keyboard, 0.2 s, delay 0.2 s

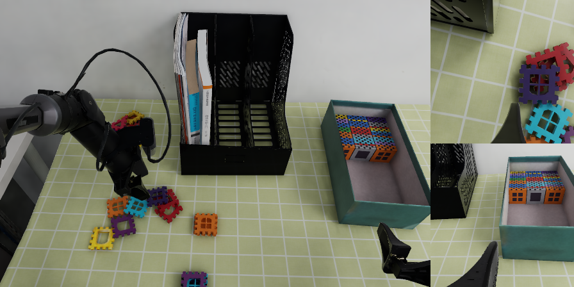R 329 478 221, -2 36 93, 100 5 0, 100. L -144 566 369, 37 93 -3, 20 -11 -97, 56. Camera 629, 1 76 65, 100 -1 0

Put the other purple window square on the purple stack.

L> d7 f20 s3 i1 l5
